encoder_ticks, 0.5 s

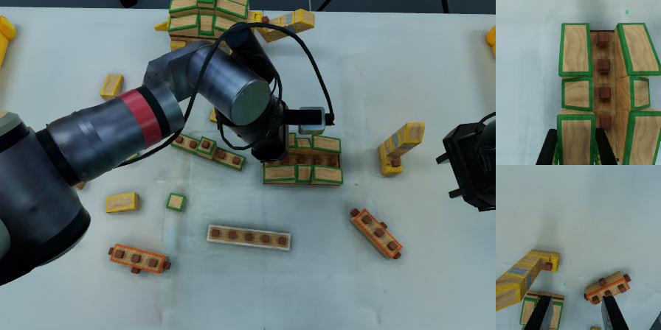R joints -26 -70 17 -116 -64 86 29, 285 -329 152, 0 0 -100, -98 -18 0, 47. L joints -70 19 -55 -58 65 58 136, 379 -67 47, 0 -42 -91, -100 1 0, 31. Camera 154 0 623, 29 0 -96, 2 -100 1
1753,1254,2240,723,1320,3023,2382,47,1249,2259,1424,1387,2788,2708,3594,31

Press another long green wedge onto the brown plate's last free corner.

1753,1254,2240,723,1320,3023,2382,48,1250,2249,1424,1413,2792,2699,3609,0
